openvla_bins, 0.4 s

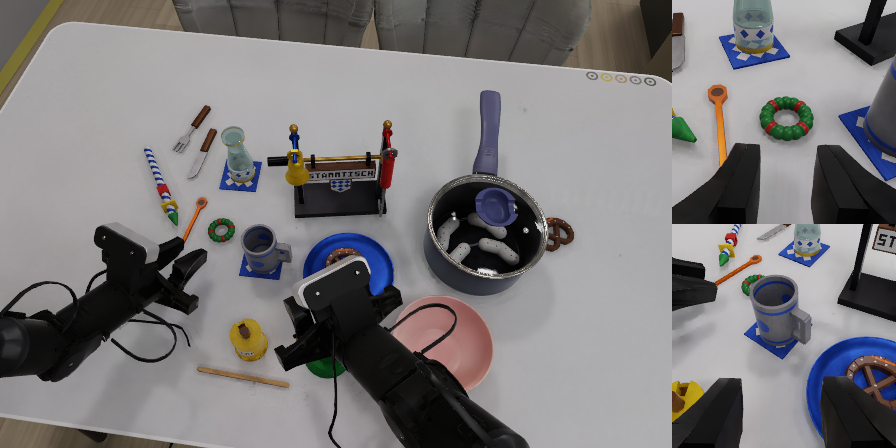R -28 91 612, -48 -31 82, 85 -41 34, 36. L -218 42 728, 47 -43 77, 86 44 -27, 24. Camera 698, 0 -50 -87

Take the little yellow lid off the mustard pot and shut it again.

103 142 123 105 144 115 111 116 125 135 123 111 105 45
